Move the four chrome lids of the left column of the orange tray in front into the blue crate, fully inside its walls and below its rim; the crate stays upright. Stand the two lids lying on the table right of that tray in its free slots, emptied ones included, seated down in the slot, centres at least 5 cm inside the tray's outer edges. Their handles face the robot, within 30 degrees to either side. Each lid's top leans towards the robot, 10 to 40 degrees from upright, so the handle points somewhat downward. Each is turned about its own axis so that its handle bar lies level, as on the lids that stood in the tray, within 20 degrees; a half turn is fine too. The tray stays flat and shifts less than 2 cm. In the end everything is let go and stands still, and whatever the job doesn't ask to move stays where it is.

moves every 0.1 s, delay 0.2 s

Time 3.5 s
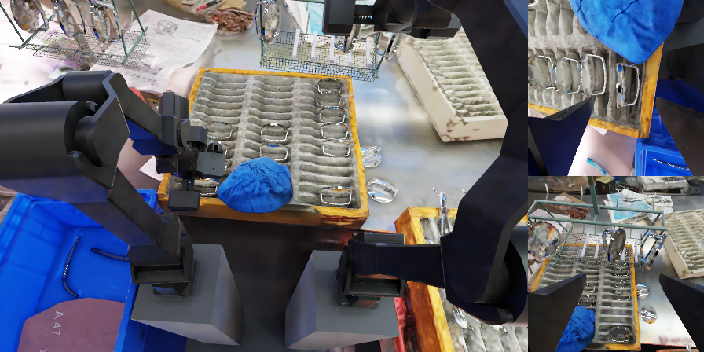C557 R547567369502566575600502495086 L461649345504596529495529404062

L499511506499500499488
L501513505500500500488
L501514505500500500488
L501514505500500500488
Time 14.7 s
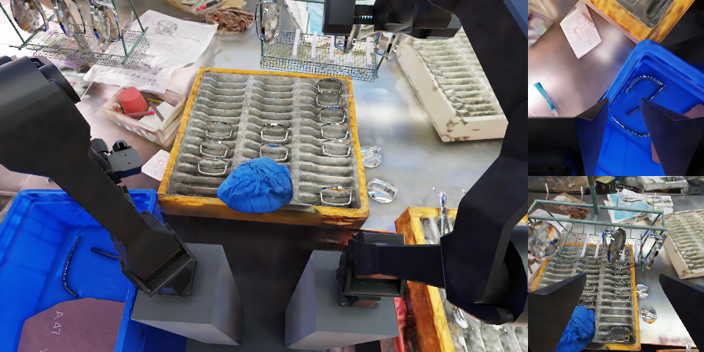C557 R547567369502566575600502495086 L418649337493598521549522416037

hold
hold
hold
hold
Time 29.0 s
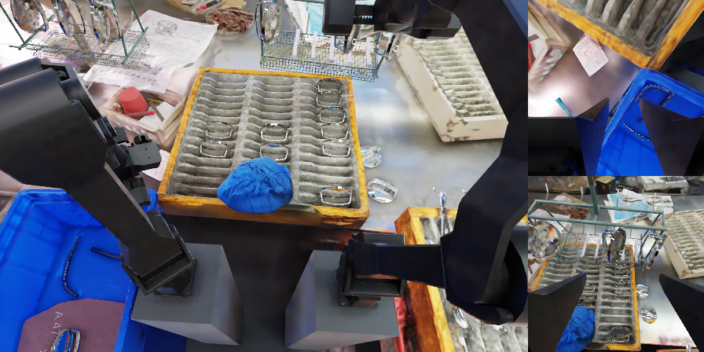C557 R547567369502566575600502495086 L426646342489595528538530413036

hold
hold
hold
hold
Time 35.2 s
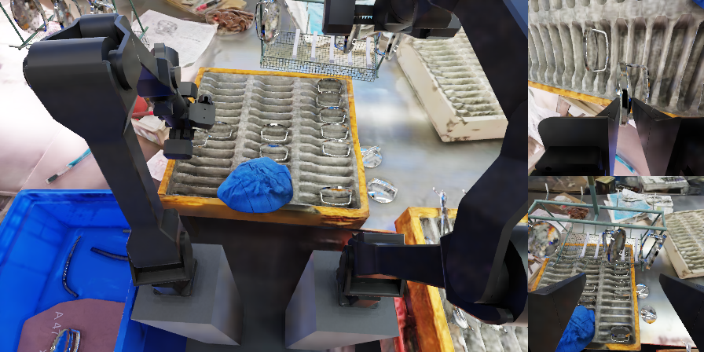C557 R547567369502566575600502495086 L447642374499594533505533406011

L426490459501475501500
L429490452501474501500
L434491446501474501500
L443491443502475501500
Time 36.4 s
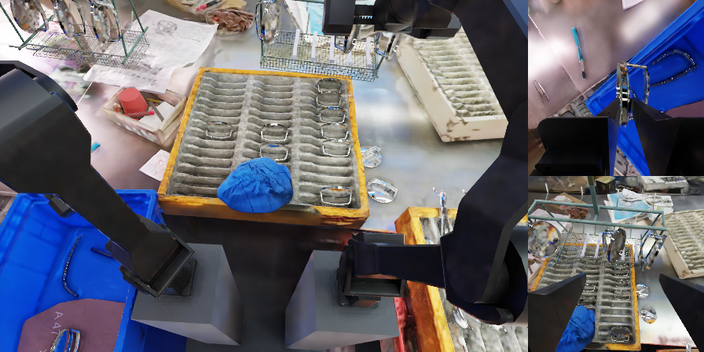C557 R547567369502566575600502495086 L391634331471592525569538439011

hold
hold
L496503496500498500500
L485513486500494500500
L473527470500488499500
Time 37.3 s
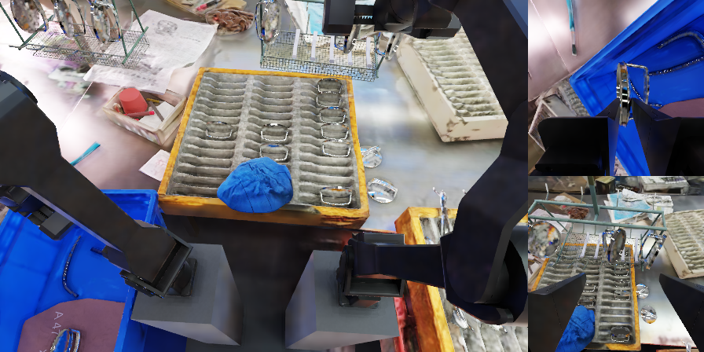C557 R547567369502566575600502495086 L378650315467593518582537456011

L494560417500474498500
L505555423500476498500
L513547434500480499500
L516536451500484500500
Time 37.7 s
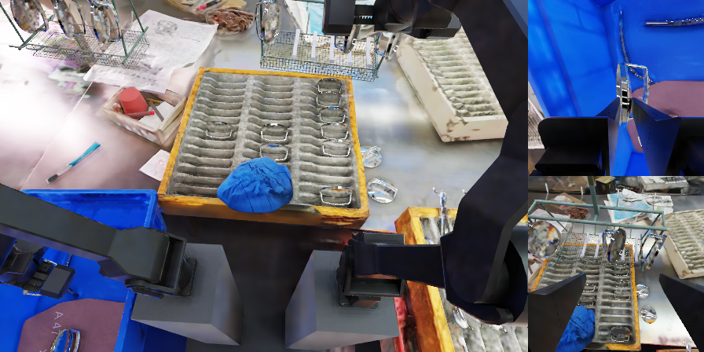C557 R547567369502566575600502495086 L372670287465593507592536483011

L513522472500490499500
L506509489500496499500
L501502498
hold
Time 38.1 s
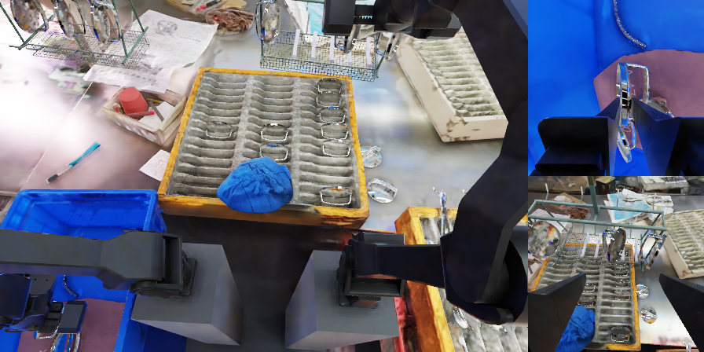C557 R547567369502566575600502495086 L377683270465594500594535502011

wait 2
L500504500
L500506499
L499505499
L499504500
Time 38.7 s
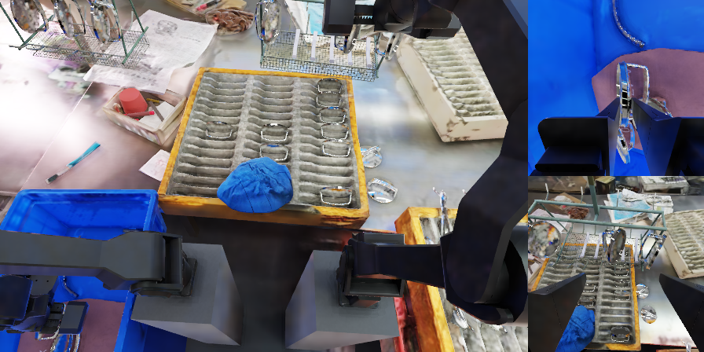C557 R547567369502566575600502495086 L377684270465594500594535501011

L499504500
L500502500500500501526
L499500500500500501526
L501494500500500500517
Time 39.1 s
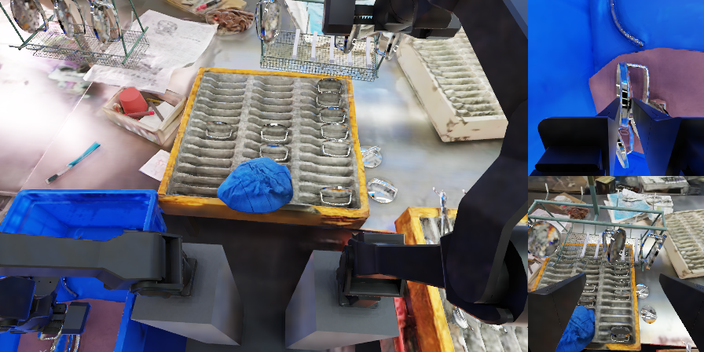C557 R547567369502566575600502495086 L377686270465594500594535501019

L502489500
L503486500
L504487500
L502492501
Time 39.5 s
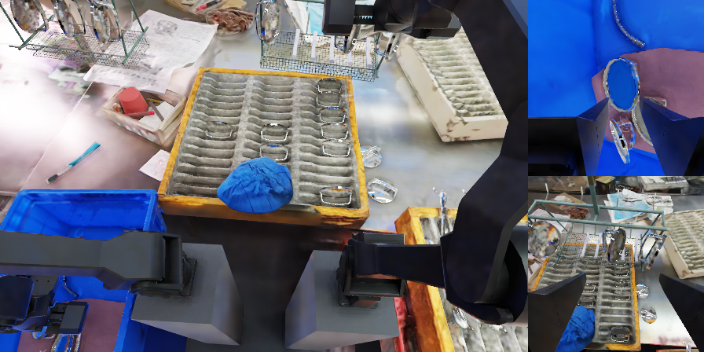C557 R547567369502566575600502495086 L377682270465594500594535502036

L501497501
hold
hold
hold
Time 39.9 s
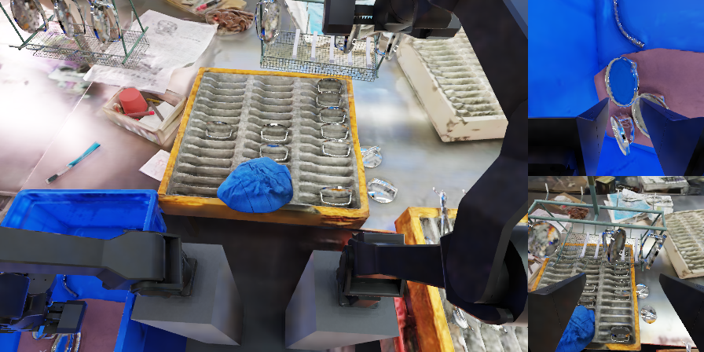C557 R547567369502566575600502495086 L377680270465594500594535502036

L499498504500502500500
L498494515500505500500
L496487533500510499500
L497481549500515499500
L502476562500519499500
L509472571500522498500
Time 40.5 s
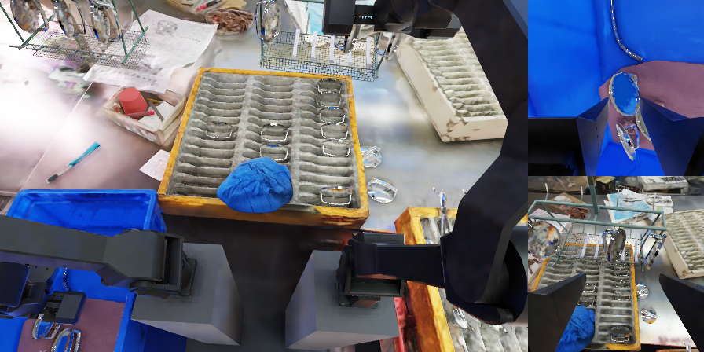C557 R547567369502566575600502495086 L377675281466594504593534489036

L518470577500524498500
L528468578500526498500
L538468576499527498500
L546470569499526498500
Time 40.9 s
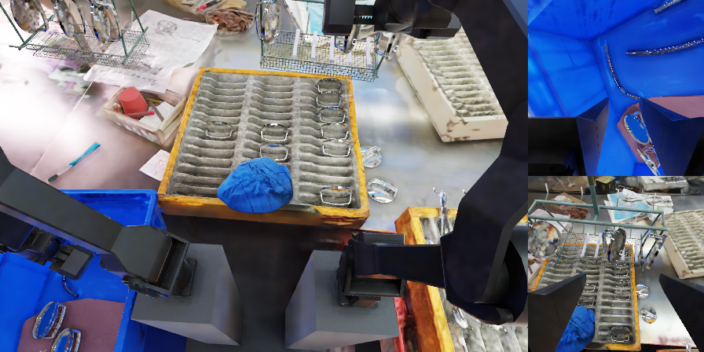C557 R547567369502566575600502495086 L384663310471595515585533460036

L551472559499525499500
L552475547499523499500
L550479538499521499500
L544483527499517499500
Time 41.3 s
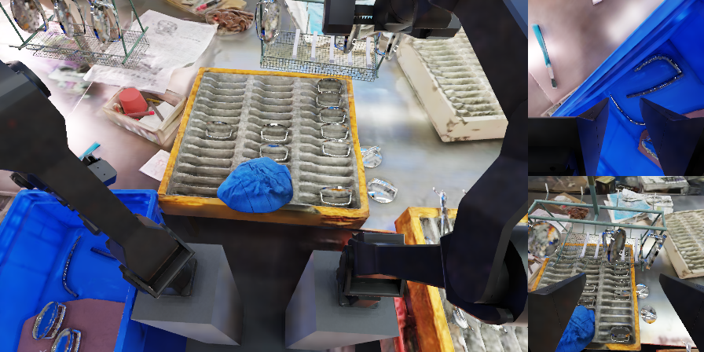C557 R547567369502566575600502495086 L405652333479595522566530432036

L534487518499513500500
L520493509500507500500
L508498503
hold
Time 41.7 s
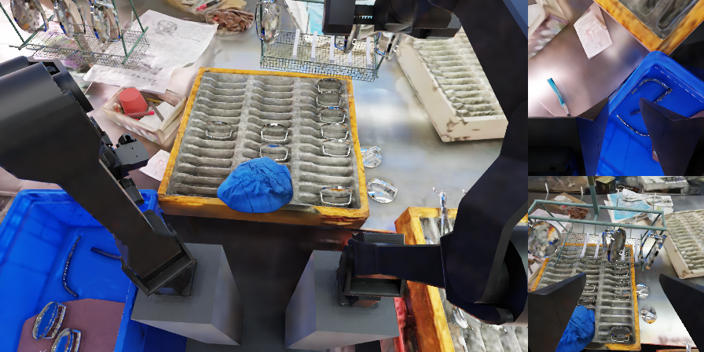C557 R547567369502566575600502495086 L419646340484596525553529420036

hold
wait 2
L501499505500502500500
L504498519500506500500
L509497539500511501500
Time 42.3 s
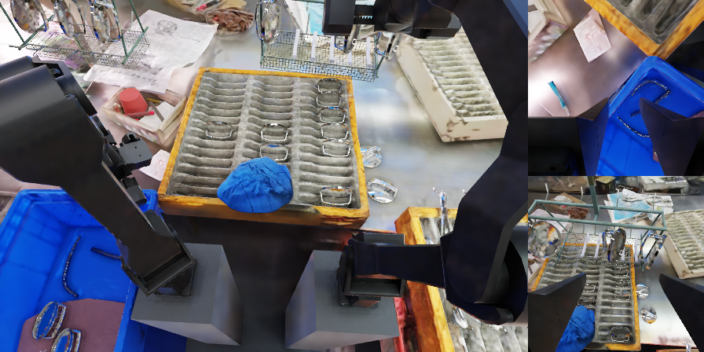C557 R547567369502566575600502495086 L419646340484596525552529420036

L520498556500516500500
L531498568501520501500
L543499574501522501500
L556502573501523500500
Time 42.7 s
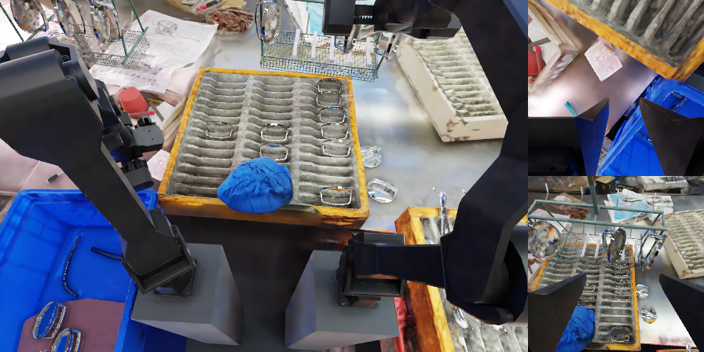C557 R547567369502566575600502495086 L425646356488595527538530412036

L565504569501523500500
L569506559501521500500
L566506546501518500500
L554505532501514500500
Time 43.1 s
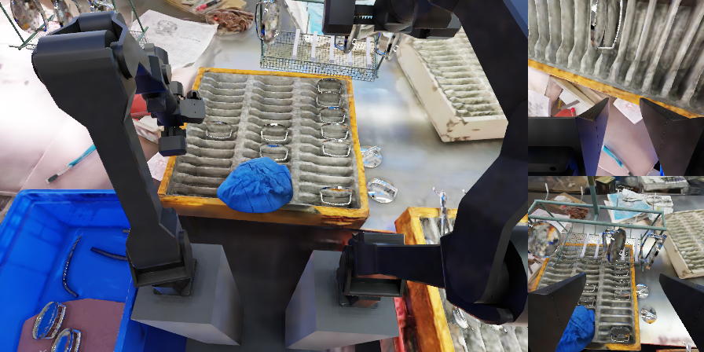C557 R547567369502566575600502495086 L449647383497595531509531405036

L534503519501509501500
L513501508500503500500
L502501502
hold
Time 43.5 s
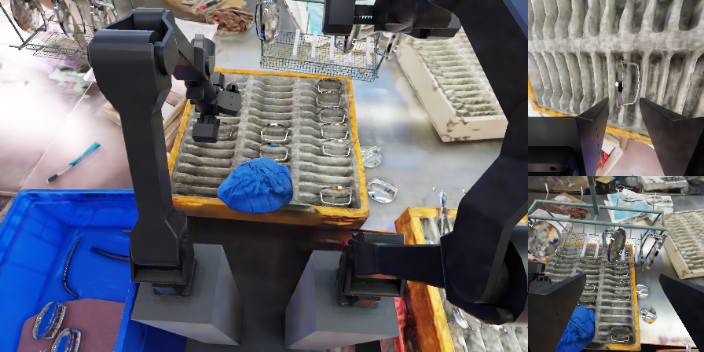C557 R547567369502566575600502495086 L468649393503595532493532405036

hold
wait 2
L501504502
L501508504500501501500
L500511505
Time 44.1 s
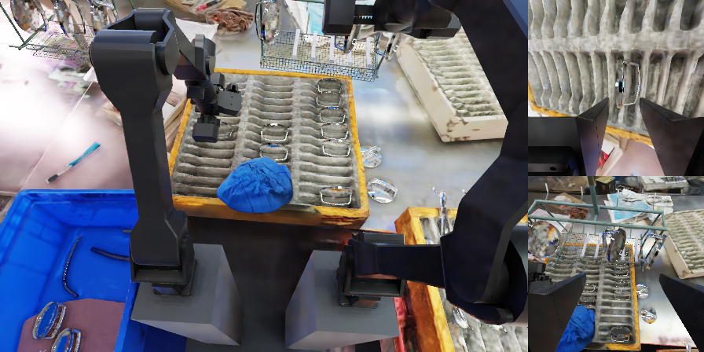C557 R547567369502566575600502495086 L467650393502595531493531405036

L501512505499501501500
L500511505
L500512504498501500500
L500511505
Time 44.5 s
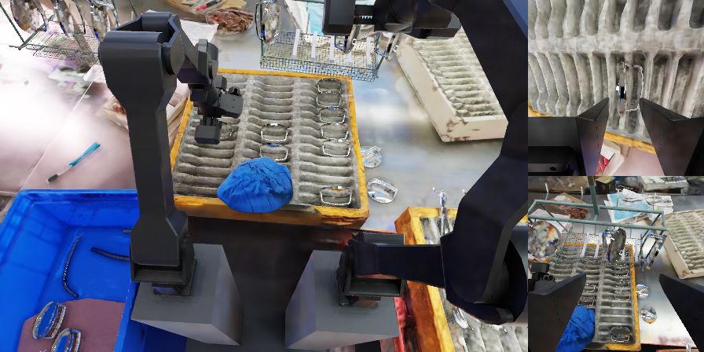C557 R547567369502566575600502495086 L468654395502595530492530405036

L500512504499501501500
L500508503
L499505502
L500502501500500500494
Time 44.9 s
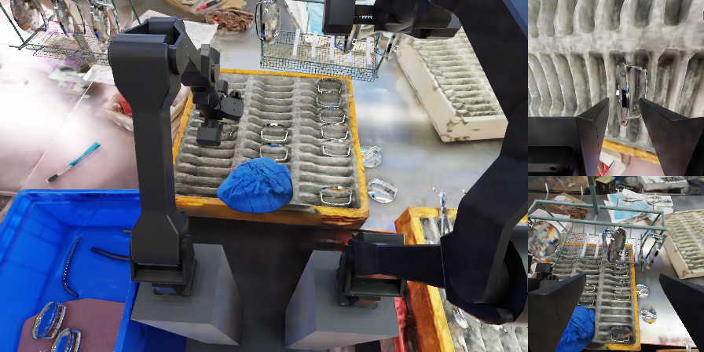C557 R547567369502566575600502495086 L468659396502596529491529405036

L500501501500500500494
L500500500500500500488
L500500500500501500488
L500501500500500500488
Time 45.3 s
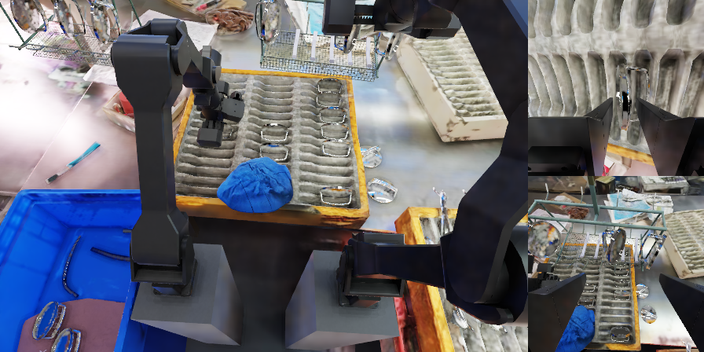C557 R547567369502566575600502495086 L468659397502596529491529405024

L499500500500500500492
L499500499500500500495
L500501500500500500493
L500501499499500500493
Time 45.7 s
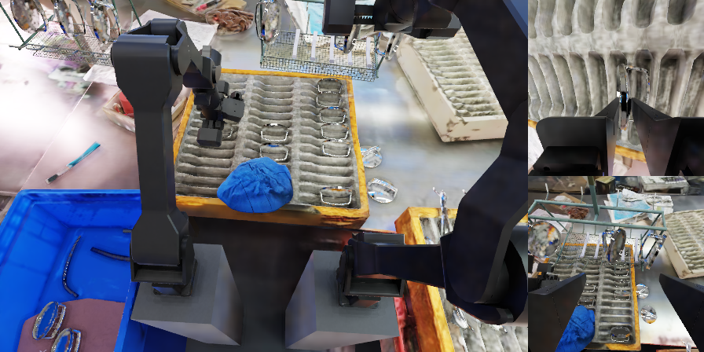C557 R547567369502566575600502495086 L468659397502596529491529405012

L499500499499500500495
L500499500500500500504
L500495499
L501489498
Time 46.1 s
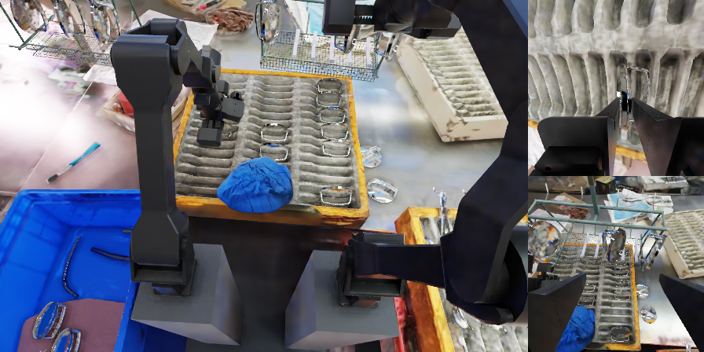C557 R547567369502566575600502495086 L468659397502596529491529405011

L500485497
L500484497
L500484498
L500484498
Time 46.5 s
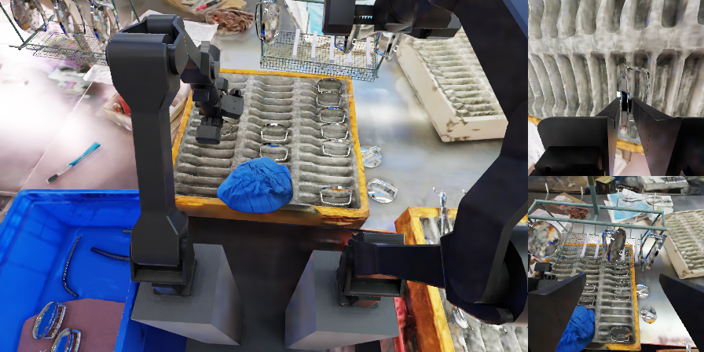C557 R547567369502566575600502495086 L468655396502596529491529405011

L500484498
L500484499
L500484498
L500483499
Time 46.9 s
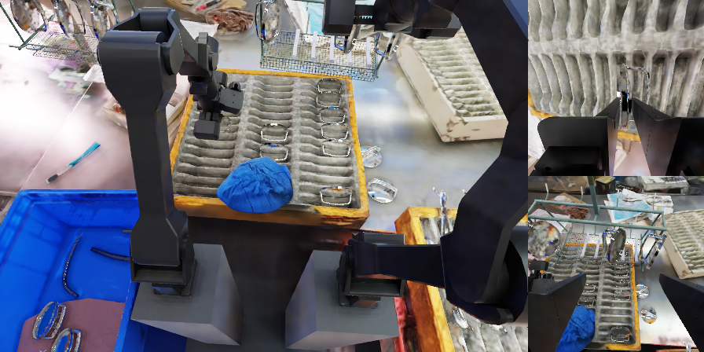C557 R547567369502566575600502495086 L468649394502596528491528405011

L500490500
L500495501
hold
hold
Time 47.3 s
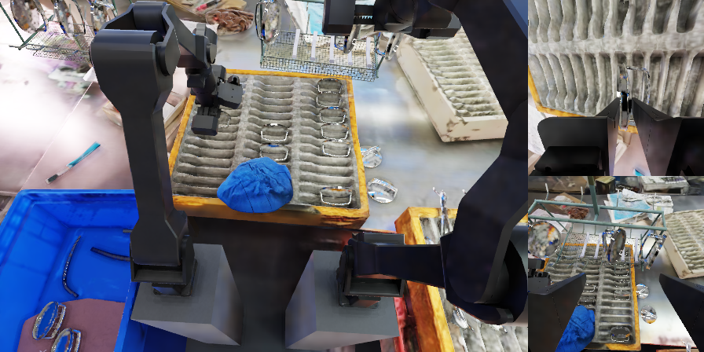C557 R547567369502566575600502495086 L468645394502596528491529405011

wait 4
L494497497500498500500
L476491488500493500500
L453484473500486500500
L435479456500479500500
L427476439500474500500
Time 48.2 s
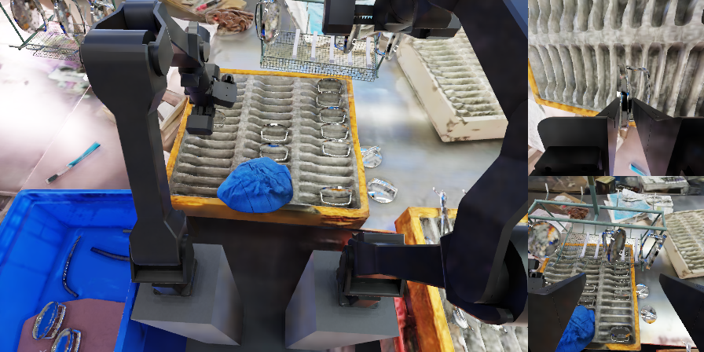C557 R547567369502566575600502495086 L459641390499596529499529404011

L427478423500470500500
L436482412500468500500
L449488407500467500500
L464494409500469500500
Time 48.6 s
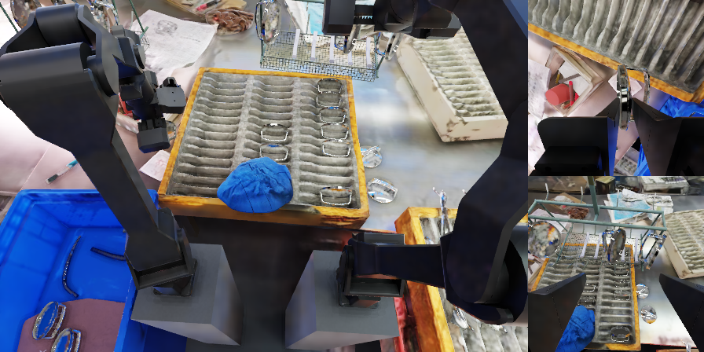C557 R547567369502566575600502495086 L429632363488596527537530412011

L479499417500472500500
L490504430500476500500
L497505447500481500500
L500504469500488501500
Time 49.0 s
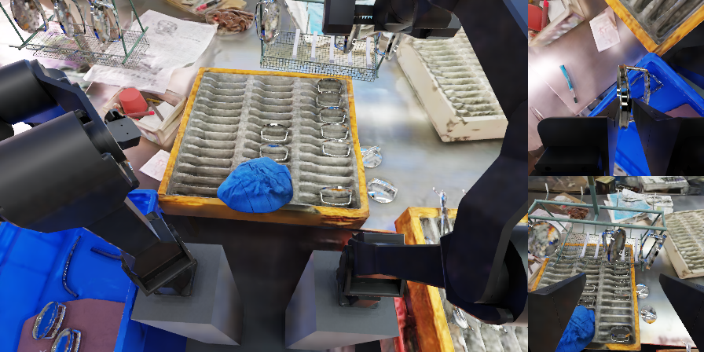C557 R547567369502566575600502495086 L417630331478595520568530433011

L500502488500495501500
L500501498
hold
hold
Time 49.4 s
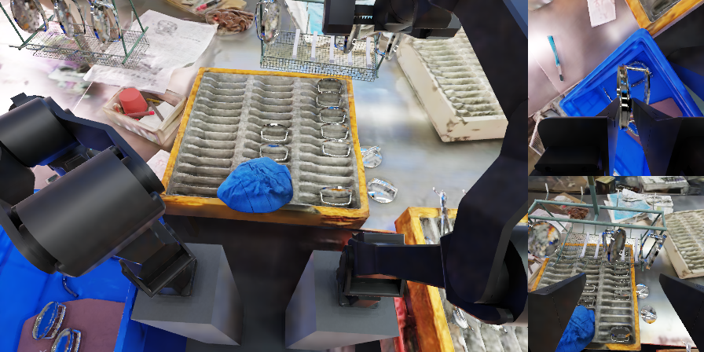C557 R547567369502566575600502495086 L417631323475595517574531441011

hold
L499501500
L494505500500498500500
L486511500500495500500
L479517500501492500500
L474523499501490500500
L469528496501489501500
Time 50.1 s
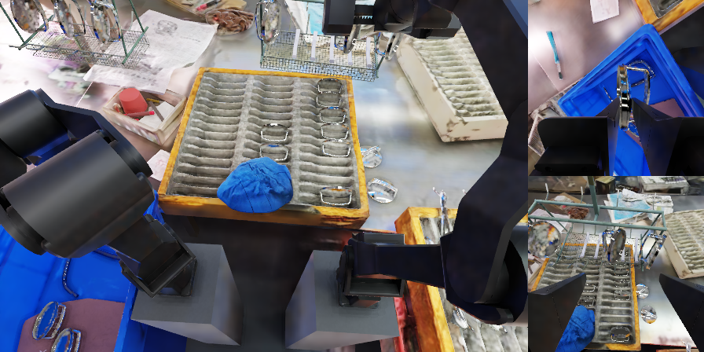C557 R547567369502566575600502495086 L412635324474595516578531445011

L468534492500487501500
L468539487500486501500
L470543483501485501500
L472546479501485501500
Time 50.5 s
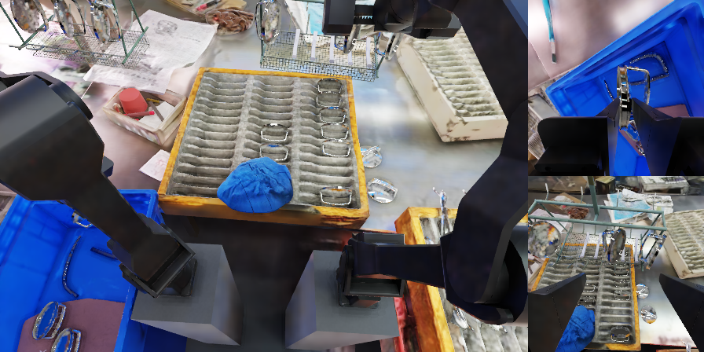C557 R547567369502566575600502495086 L400648322471595512586532460011

L477547475500485501500
L481546474500485502500
L488545471500485501500
L493543472501486501500
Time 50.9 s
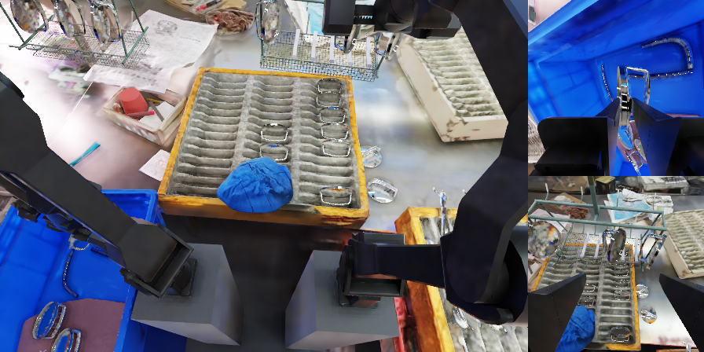C557 R547567369502566575600502495086 L391667313467594506592533478011

L497538473501488501500
L500533476500489501500
L502526480500491501500
L503519485500493501500
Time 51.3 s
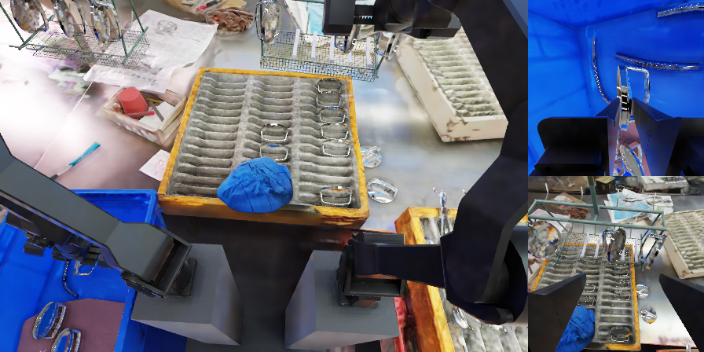C557 R547567369502566575600502495086 L389682303466594501594534495011

L502511490500496500500
L501504497
hold
hold
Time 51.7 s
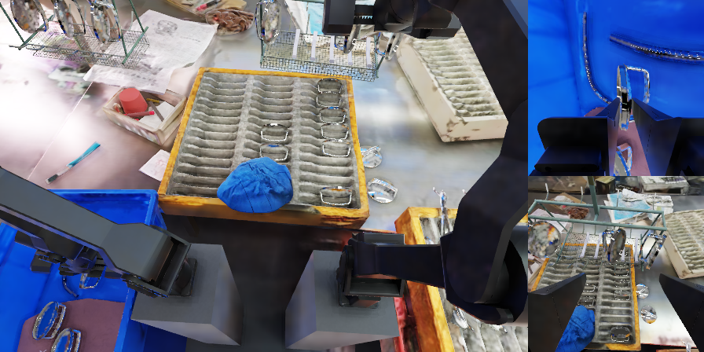C557 R547567369502566575600502495086 L389687299465594499594535501011

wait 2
L500504499
L500507499
L500506500
L499503501
L500504500
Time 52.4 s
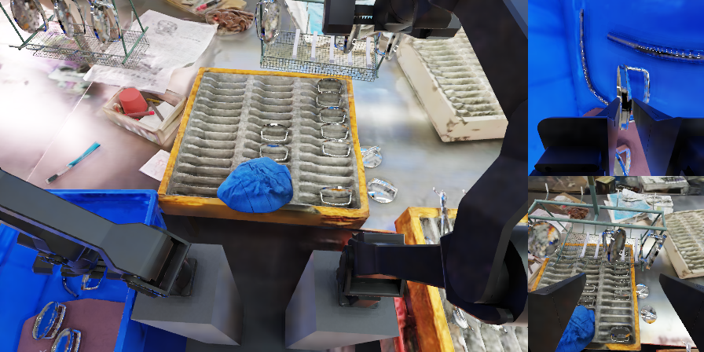C557 R547567369502566575600502495086 L390689299465594499594535501011

L500503500500500500525
L498500500500500501525
L500494501500500501517
L502489501
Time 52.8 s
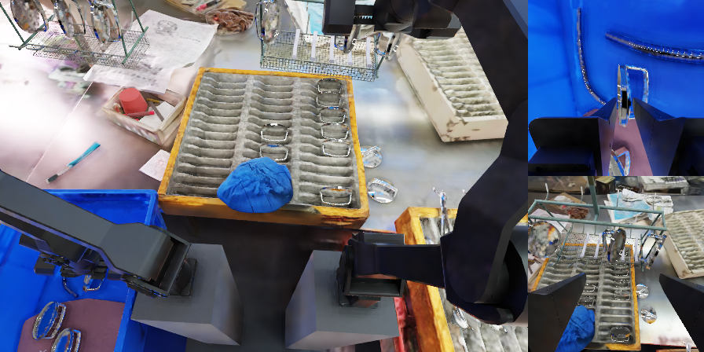C557 R547567369502566575600502495086 L389690299465594499594535501039

L503486500
L504486499
L503492500
L502498501
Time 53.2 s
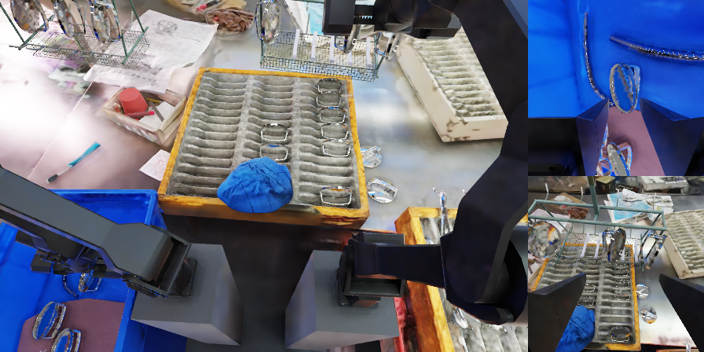C557 R547567369502566575600502495086 L390685299464593499593536501036

hold
hold
L499498502
L495492509501502500500
L494485518502505500500
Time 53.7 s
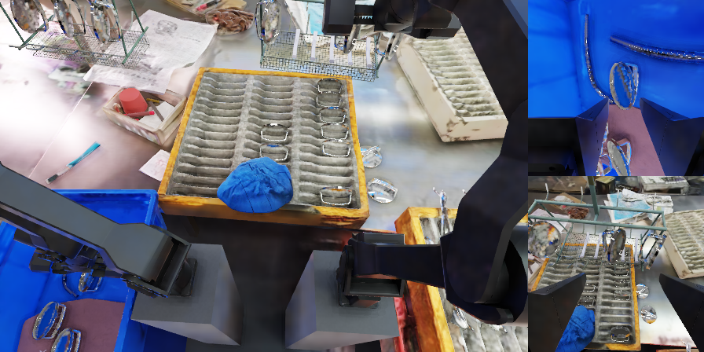C557 R547567369502566575600502495086 L390685299464593499593536501036

L492477528503507501500
L492470536504508501500
L494462544505509501500
L500456549505511500500
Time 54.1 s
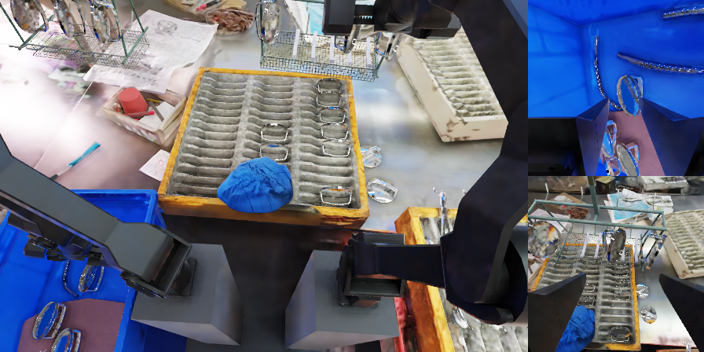C557 R547567369502566575600502495086 L388676309464593505593536495036

L507450551505512500500
L516445552506513500500
L524443550506513499500
L532442545506513499500
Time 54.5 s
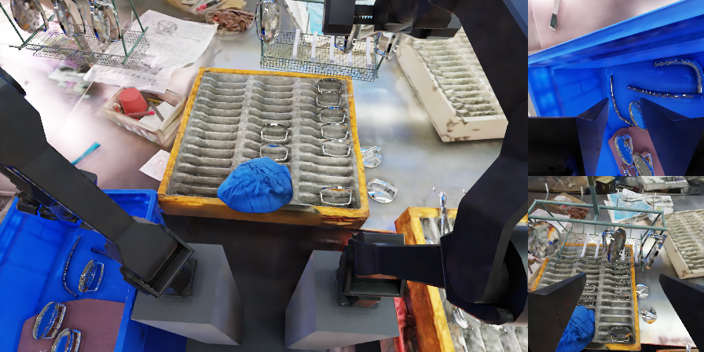C557 R547567369502566575600502495086 L390660326465593515592537484036

L538442538506513499500
L543444531505513498500
L545449523505512498500
L543455515505510498500
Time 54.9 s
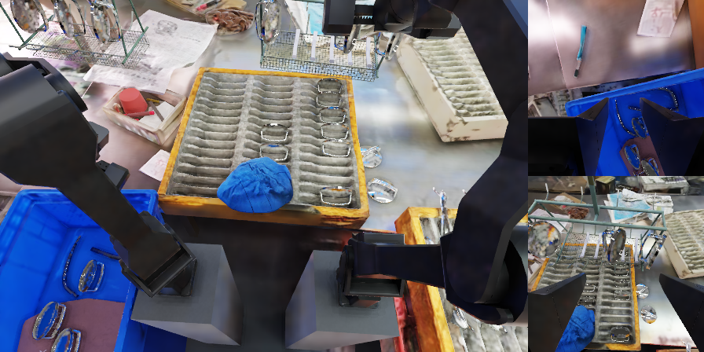C557 R547567369502566575600502495086 L405634344472591530588537469036

L540462508504509498500
L533468505503508498500
L526478501502506498500
L515487500501503499500
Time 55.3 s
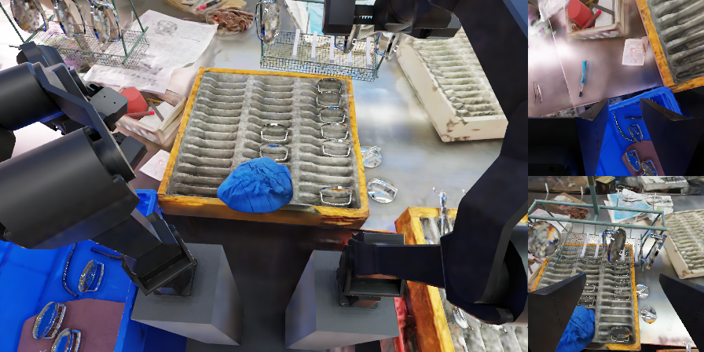C557 R547567369502566575600502495086 L421618347479590538584537460036

L507495500
L502499500
hold
hold
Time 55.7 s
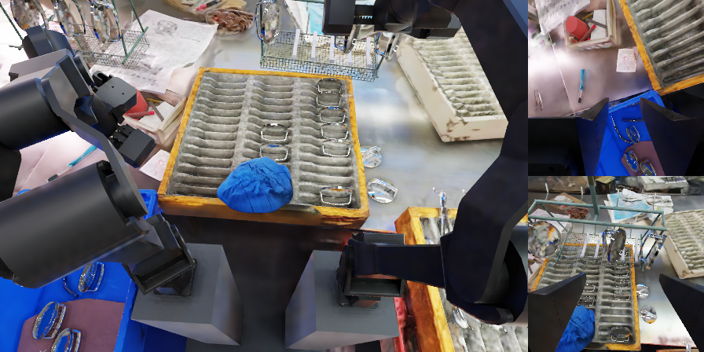C557 R547567369502566575600502495086 L425614347481590540583536458036

hold
R503507502498500498500
R512524505493499494500
R524549508486497490500
R534570506480494487500
R540583499477492487500
